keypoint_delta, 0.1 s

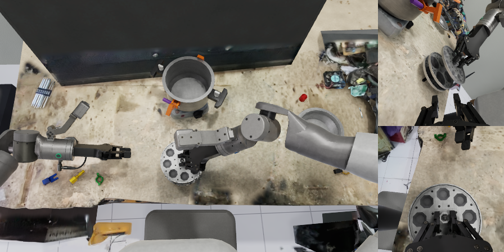R -21 738 168, -70 71 -11, -16 -1 99, 17. L -178 741 190, 97 26 0, 22 -84 -50, 26. Camera 849, 0 94 34, 100 0 0

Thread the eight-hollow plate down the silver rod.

R500506501497500517503500483 L500500500499504502501496498
